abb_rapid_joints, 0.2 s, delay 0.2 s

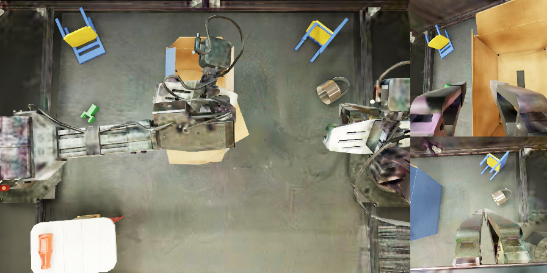R joints 11 -36 40 -42 87 101, 107 -267 245, 66 12 -74, 8 -99 -9, 0. L joints 5 30 -30 35 108 -71, 156 53 213, 52 38 -76, -1 -89 -45, 32. Camera -11 -10 848, 10 1 -99, 1 -100 -1
T_ROB_R: MoveAbsJ [10.6,-35.6,39.6,-42.0,86.6,101.3], vmax, fine, tool0;
T_ROB_R: g_MoveTo 0.0;
T_ROB_L: MoveAbsJ [5.2,30.0,-29.9,35.2,108.4,-70.6], vmax, fine, tool0;
T_ROB_L: g_MoveTo 31.7;

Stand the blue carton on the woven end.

T_ROB_L: MoveAbsJ [7.2,28.3,-24.3,34.4,104.4,-72.0], vmax, fine, tool0;
T_ROB_L: g_MoveTo 31.1;
